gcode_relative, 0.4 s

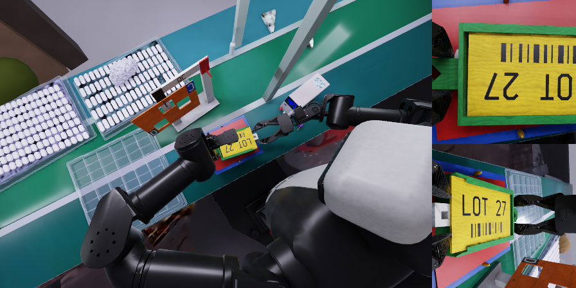R 287 -63 155, 22 88 -42, 97 -24 0, 45. L 335 136 132, -5 -19 -98, -97 24 0, 38. Camera 227 192 927, 16 -10 -98, -53 -85 0

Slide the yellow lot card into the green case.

T1 G91 G1 X0.9 Y3.8 Z0.8 A0.0 B0.0 C0.0 S45.6
T2 G91 G1 X0.5 Y0.7 Z-0.3 A0.1 B-0.1 C0.1 S0.0
